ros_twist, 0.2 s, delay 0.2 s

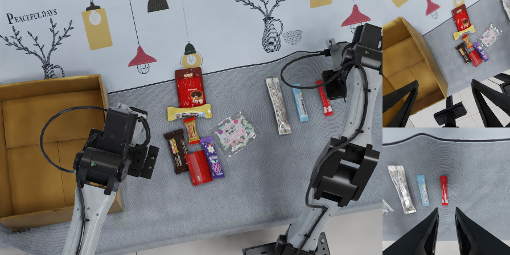R 369 -426 94, 8 0 -100, -2 -100 -1, 33. L 292 96 227, 30 -10 -95, -46 -89 -5, 98. Camera 32 3 1419, 23 -4 -97, -19 -98 0

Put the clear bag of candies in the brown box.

right_twist: {linear: {x: -0.009, y: -0.003, z: 0.042}, angular: {x: -0.01, y: -0.09, z: 0.00}}
right_gripper: {position: 0.032}
left_twist: {linear: {x: 0.013, y: -0.097, z: -0.037}, angular: {x: 0.06, y: 0.05, z: -0.24}}
left_gripper: {position: 0.098}
